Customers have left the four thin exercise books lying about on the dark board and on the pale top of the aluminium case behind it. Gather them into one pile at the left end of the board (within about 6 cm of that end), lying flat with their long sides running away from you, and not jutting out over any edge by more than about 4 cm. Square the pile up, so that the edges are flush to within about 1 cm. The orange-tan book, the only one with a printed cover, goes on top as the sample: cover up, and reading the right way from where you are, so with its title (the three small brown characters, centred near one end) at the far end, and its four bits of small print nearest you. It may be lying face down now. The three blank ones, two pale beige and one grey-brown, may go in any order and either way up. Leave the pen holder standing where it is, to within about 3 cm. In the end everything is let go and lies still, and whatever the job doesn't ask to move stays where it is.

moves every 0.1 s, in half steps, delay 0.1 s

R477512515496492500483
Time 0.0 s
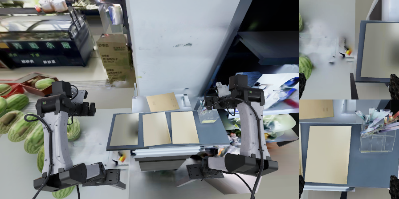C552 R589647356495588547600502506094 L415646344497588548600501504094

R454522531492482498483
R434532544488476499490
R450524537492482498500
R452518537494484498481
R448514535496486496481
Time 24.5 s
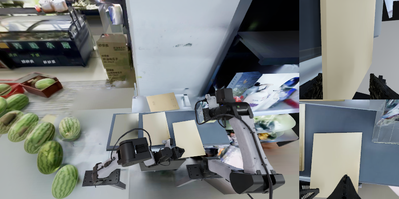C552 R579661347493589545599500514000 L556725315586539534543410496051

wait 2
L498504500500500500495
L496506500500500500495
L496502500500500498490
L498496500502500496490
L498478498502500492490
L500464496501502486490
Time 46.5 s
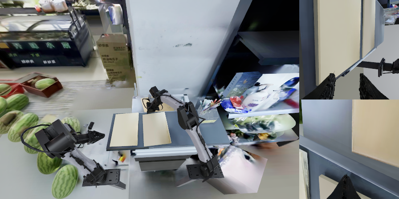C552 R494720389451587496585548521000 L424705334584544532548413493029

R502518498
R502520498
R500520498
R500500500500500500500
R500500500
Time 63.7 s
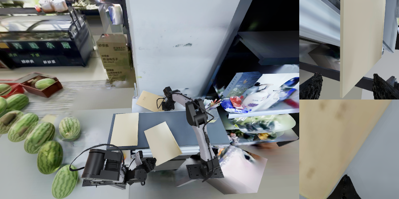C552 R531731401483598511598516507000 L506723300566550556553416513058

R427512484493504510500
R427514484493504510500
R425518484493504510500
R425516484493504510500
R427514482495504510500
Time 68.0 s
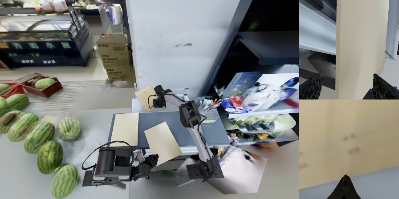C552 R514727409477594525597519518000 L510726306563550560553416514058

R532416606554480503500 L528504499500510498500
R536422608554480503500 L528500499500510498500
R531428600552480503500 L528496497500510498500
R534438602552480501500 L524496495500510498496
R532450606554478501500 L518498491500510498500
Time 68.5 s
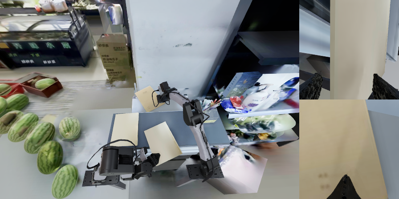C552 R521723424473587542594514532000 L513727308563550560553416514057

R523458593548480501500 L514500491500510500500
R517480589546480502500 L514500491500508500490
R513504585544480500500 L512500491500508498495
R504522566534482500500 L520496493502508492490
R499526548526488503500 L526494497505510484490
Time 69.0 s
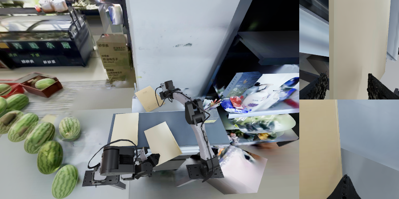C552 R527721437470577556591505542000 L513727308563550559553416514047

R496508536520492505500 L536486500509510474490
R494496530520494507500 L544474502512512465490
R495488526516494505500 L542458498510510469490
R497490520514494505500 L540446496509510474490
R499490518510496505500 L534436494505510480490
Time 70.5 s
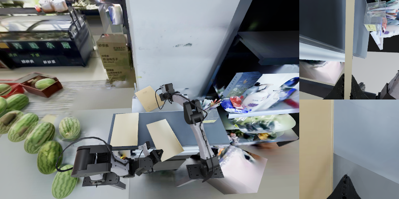C552 R527728440468573560589501546000 L520702311571536560539408508004

R501486516508498504500 L484444533505528522500
R501486516508498504500 L470452546505534528500
R501486516508498504500 L485460523505534520500
R501486516508498504500 L485462511505538518500
R501486514508498504500 L476464507503542520500
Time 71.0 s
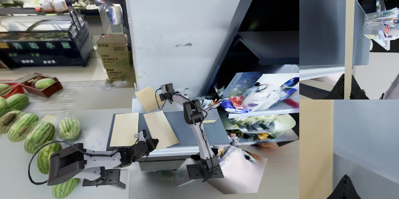C552 R527728441468573561589501546000 L513694323569543558549413506005

R499486512508498504500 L463454520503544520500
R498488508506498502500 L477446515507536510500
R496492504 L476450503506540508500
R498494502 L466460498505542510500
R498496500 L448456507505542510500
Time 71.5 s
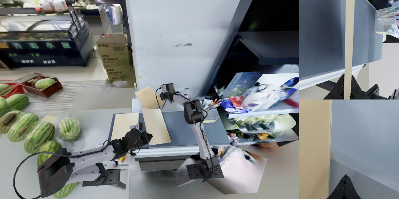C552 R527727442466571562588500547000 L503694329569554548561421501005

R498496500 L466448504508536504500
R498496500 L470448494506540502500
R498496500 L463454488504542500500
R498496500 L446452497504540500500
L464452492508536496500
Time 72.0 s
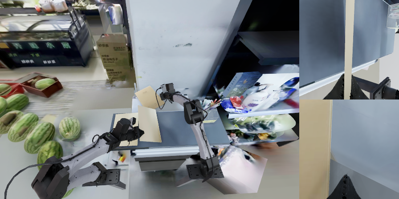C552 R527727442466570563588500547000 L489693336568563539568427499005

L467450482508538492500
L461452480505538488500
L443450487505534486500
L463450486507532488500
L469456478507532484500
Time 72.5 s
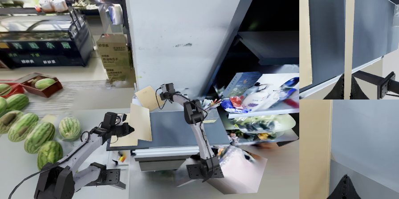C552 R527727442466570563588500547000 L473691339568565534570428497005

L463462476503532480500
L445466481501526476500
L465464482503524478500
L473462473507524474500
L466462472506522470500
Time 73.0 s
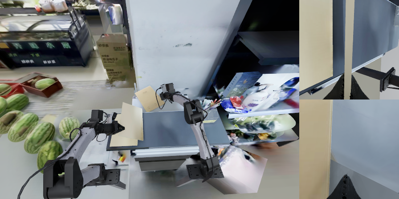C552 R527727442466570563588500547000 L459691340571564530568426496005

L449462477506516466500
L467462482508514470500
L483460473510514467500
L492460468510514467500
L487462473508510466500
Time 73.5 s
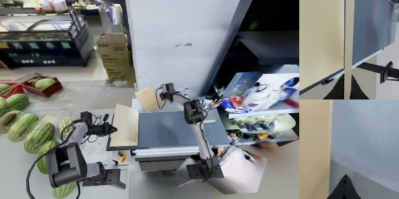C552 R527727442466570563588500547000 L446693338576559527563422496005

L489462479508506468500
L497458482508506470500
L503454486508504470500
L507454490508502472500
L514458493507502474500
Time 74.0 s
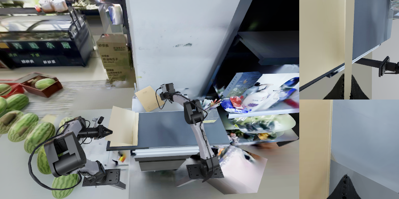C552 R527727442466570563588500547000 L439695335579555526558419494005

L518464495507500474500
L520468499505498474500
L520472499505496474500
L522468499505496476500
L522466499505496476500
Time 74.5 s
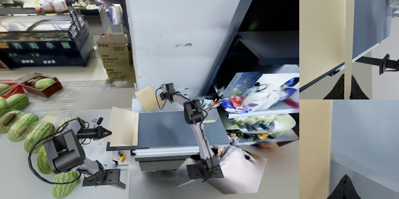C552 R527727442466570563588500547000 L438696334580554525557418492005

L522466499503496476500
L522466499503496476500
L522466499503496476500
L522466499503496476500
L522466499503496476500
L522464499503496476500
L522464499503496476500
L522464499503496476500
L522464499503496476500
L522464499503494476500
L522464499503494476500
L522464499503494476500
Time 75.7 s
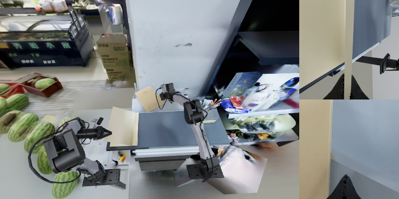C552 R527727442466570563588500547000 L438696334581554525557419491005

L522464499503494476500
L522464499503494476500
L522466499501496476500
L520470497501496480500
L516476497499496484500
L512480499499498486500
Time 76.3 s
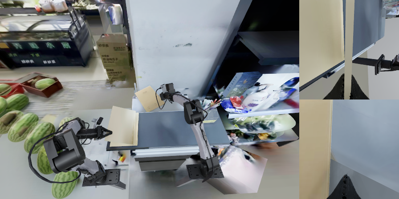C552 R527727442466570563588500547000 L440694334583550526553416491005

L512480499499498488500
L510480499499498488500
L510482501501498490500
L510482501501498490500
L508482502501498490500
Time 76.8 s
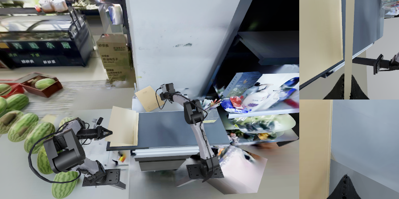C552 R527727442466570563588500547000 L440694334583549526552415491005

R500502500500500502509 L514486503501498490509
R498506500 L520492505501498490500
R498510500 L524496507499498490500
R498510502 L525500513501498490500
R498514502 L523502517504498492500
R498518500 L519504517504498492500
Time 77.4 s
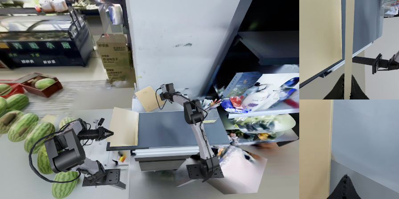C552 R527727443466570563588500548000 L442696334584548525551414493005

R498524500 L515508515504496494500
R498528500 L511510515504496494500
R498532498 L511514513504498492500
R498538498 L509516514504498492500
R498542498 L505524514504498492500
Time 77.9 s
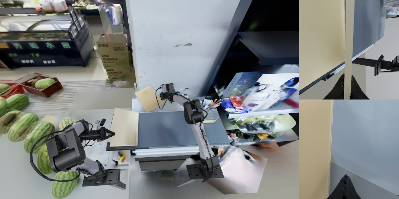C552 R526726443465569564588500548000 L443699334584548525551415493005

R500546498 L501528514506498492500
R500548496494502498500 L493534516506498494514
R502548496494502498500 L489538517508500494500
R502548496494502498500 L491528515508500498496
R502548496494502498500 L491528513508500498495
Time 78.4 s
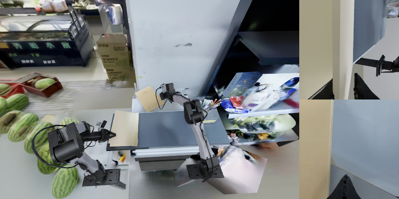C552 R526726444465568565588500548000 L443706335585547524549413495018

R502550496492502498500 L493524512510500499500
R502550494492502498500 L491530511508500500500
R502542494494502498500 L492526508506500500500
R500526498 L494524506
R500520500 L496522506
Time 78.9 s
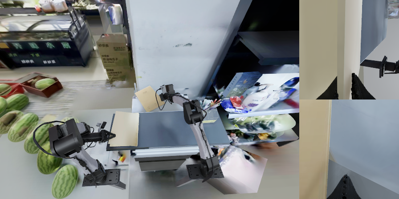C552 R526730443466569564588500548000 L441711336585546525548413494012

R500520498 L496520504
R500520498 L498520504
R500520498 L498520504
R502520498 L498516504
R500520498 L498512504
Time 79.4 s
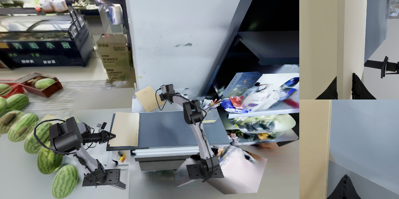C552 R526730443466569564588500548000 L440714336586545525548412494013

R500520498 L498508504
R500522498 L498508504506502502500
R502520498 L498508504506502502500
R500520498 L498508504506502502500
R500522498 L498508504
R502520498 L498508504
R502520498 L498508504
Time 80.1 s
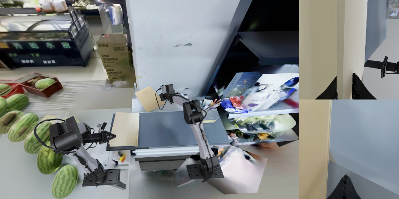C552 R526730443466569564588500548000 L440714336586544525547412494013

R500520498 L498506504
R500520498 L498504504
R500522498 L496504504
R500522498 L498504504
R500520498 L498504504
R502520498 L496504504
R500522498 L496504504
R500520498 L498504504
R500520498 L496504504
R502522498 L496504504
R500522498 L496504504
R502520498 L496504504
R500520498 L496504504
R500522498 L498504504
R500520498 L498502504
R500522498 L498502502
R500520498 L498502502502500504495
R500522498 L498502502502500504495
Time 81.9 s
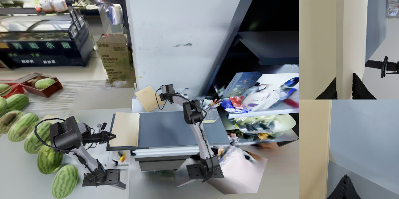C552 R526730443465569564588500548000 L440715336586544525547412493014

R502520498 L498502502502500504495
R502520498 L496506502502500506509
R500522498 L494506502500502506500
R500522498 L496506500500502506500
R500522498 L494506504500500506500
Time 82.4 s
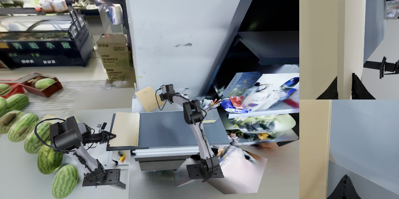C552 R526730443466569564588500548000 L441714337587542526546411493013

R502522498 L494506508500498506500
R500522498 L495504510500496506500
R500520498 L495502512500494506500
R502520498 L493500516500494506500
R502520498 L493496520502494506500
R502520498 L493494518504494506500
R502520498 L495494516502496506500
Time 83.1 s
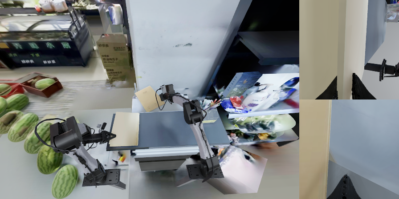C552 R526730443466569564588500548000 L440715338586543528546411495013

R502520498 L495494512502498506500
R500520498 L497492510502498506500
R502518498 L495492510502498506500
R500516498 L497492510502498506500
R502516498 L496492508502498506500
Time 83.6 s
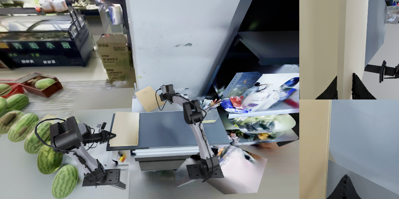C552 R526730443466569564588500548000 L440715338586543529546411496013

R502516498 L496492508502498506500
R502516498 L496494508502498506500
R502516498 L496494508502500506500
R500516498 L496494508502500506500
R500516498 L496494508502500506500
R502516498 L496492508502500506500
R502516498 L496494508502500506500
R502516498 L496494508502500506500
R502516498 L496494508502500506500
R500516498 L496494508502500506500
R502516498 L496494508502500506500
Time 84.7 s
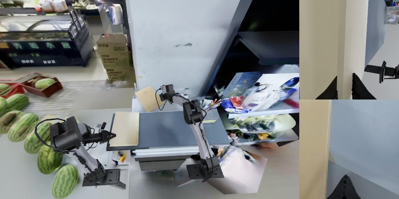C552 R526730443465569564588500548000 L440715338586543529546411496013

R502516496 L494494506502498506500
R502516496 L494494506
R502516496 L496498504
R502516496
R502516496
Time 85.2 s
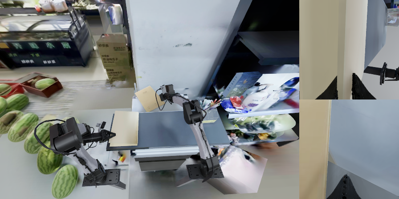C552 R526730444465568564588500548000 L440714339585544531547412496013

R502516496494502498500
R502516496494502498500
R493516482494502498500
R486516471494502498500
R478518459494502498500
R471518447490502499500
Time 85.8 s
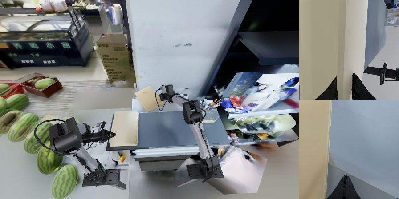C552 R526730444465567565588500548000 L440714339584544531547412496013

R461518446488502497500
R453518448484504497500
R447520453484504497500
R450520457484504497500
R454518460484504497500
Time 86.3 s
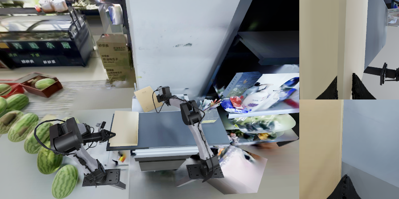C552 R519730441466565568589499545000 L440714339584544531547412496013

R456518466484504495500
R454520472486504495500
R455520478488504497500
R457522480488504497500
R461522480488504495500
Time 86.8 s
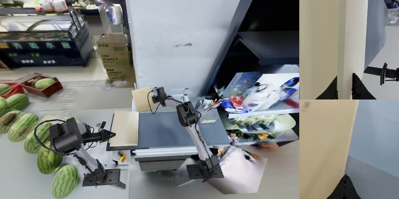C552 R509730438466566567589500546000 L440714339584544531547412496013

R465522480488504495500
R471522478488504495500
R475524479488504495500
R485524481488504493500
R489524483488504493500
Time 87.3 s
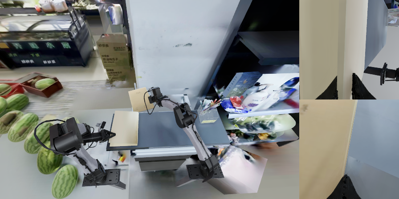C552 R501730438465565567589501546000 L440714339584544531547412496013

R489526483488504493500
R487526481488502495500
R483528479488502495500
R485528479488502493500
R489528479488502493500
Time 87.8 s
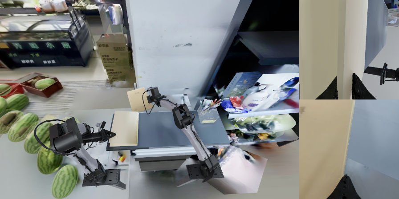C552 R498730438466565567589500545000 L440714339584544531547412496013

R495528478488502493500
R501530478488502493500
R503530480488502493500
R500500500500500500500
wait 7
R506472502 L500500496
R510442505 L502502494
R512440505 L502502494
R526418493494502498514 L504504492500502500500
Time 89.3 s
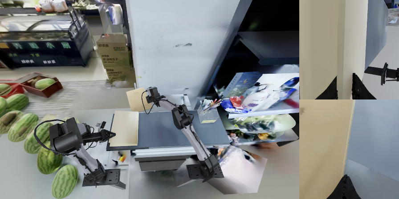C552 R497730438466565567589500545000 L440714340584544531548412495014

R537396480488506497508 L503504490
R545382474486506497500 L503504490
R552370463486508497507 L503502490498502498514
R564372457484510497510 L503502488
R571386446480512497506 L507494488491500490495
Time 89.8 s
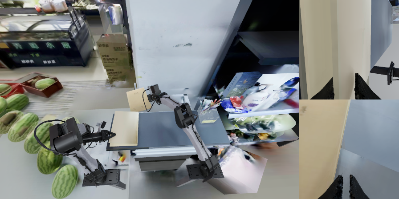C552 R501722434470572562590500544013 L438716340582548531553416489023

R560408455482512497500 L513484485487496483495
R559414449482512497511 L517478487485494479496
R561414443482510499511 L517478487485494479500
R566406430482510497506 L517476487483492479500
R557404447488510501500 L517476487483492477500
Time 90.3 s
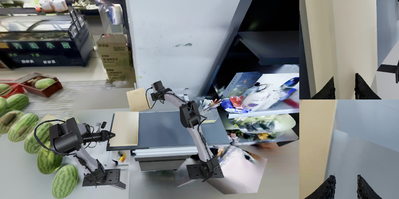C552 R510714425475580554592502539026 L438717340581550530556418486020

R553394449492510502511 L519476487483492477500
R555398443490508501511 L519474487483492477500
R562402431486508501506 L519474487483492477500
R555412441490508501500 L519474487483492477500
R557410439490508503511 L511474487483492477504
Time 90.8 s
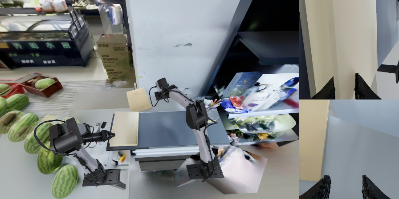C552 R518703417479584550594503535037 L438717340581550530556418486020

R556410433490506503511 L503474486483492477500
R562408423488506503506 L495472486483494477500
R553414435492506502500 L497472488483494479500
R552412433494506502511 L497476488483494477500
R554416427492504502511 L499482482479496477500
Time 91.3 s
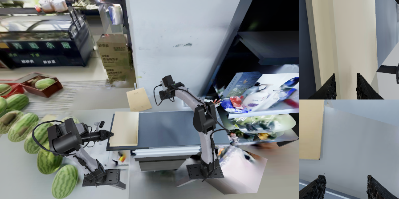C552 R526692409481586548595503532050 L435716340580550532557419485023

R564418416490504503506 L493482482479494475500
R554424431492504504500 L497484484479494475500
R556422429494504504511 L499484482477496475500
R556426425494504502511 L499484480477496475500
R563428412492504502506 L493484482477496475500
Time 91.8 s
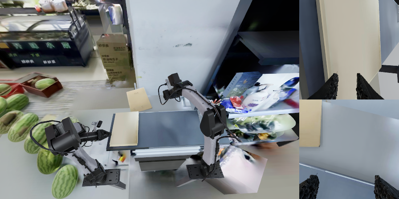C552 R534683401481587546595505530065 L431715341580550533557420484023

R554432425494502502500 L499486480477494473500
R558432423496502502511 L501480480477496473506
R560436419496502502511 L501474478477496473506
R569440408494502500506 L495468480477494473500
R556442421 L499472480475494473500
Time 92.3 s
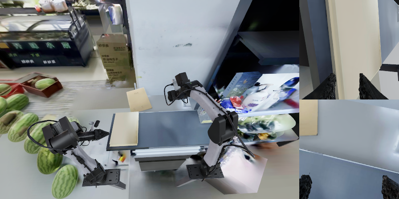C552 R543674391482587545596506526078 L426714341580551533558420483029

R558444419498500500510 L501458484475494473500
R559452413498498500510 L501442490474494471500
R569456402496500498506 L496426494475494473500
R556456417 L500434492477492473500
R554458417498498498500 L505444514477492473500
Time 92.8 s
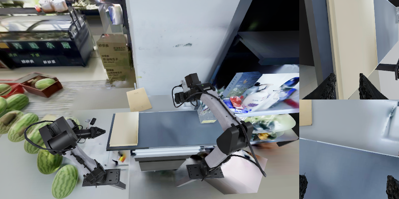C552 R552668382484588546597506523088 L422709343580551532558420483029

R557466411496498498500 L510454540477490473500
R569472400494500496500 L508456566477488475500
R555472411 L515468553474486471500
R551474409498500496500 L519478557472484467507
R551484405496500496500 L516484565474482467507
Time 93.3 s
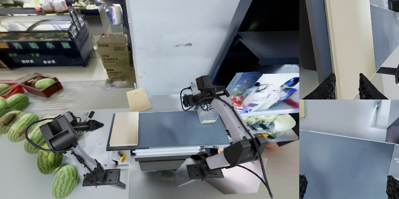C552 R563662371487587547598504519088 L419703352578553533560422483030

R562488395494502496500 L513482587478482471500
R551486409 L514484571482484471500
R547490407496502496500 L516486571482484471500
R545498403494502494500 L518490575480484469500
R552506391492504494500 L521492589480484469500
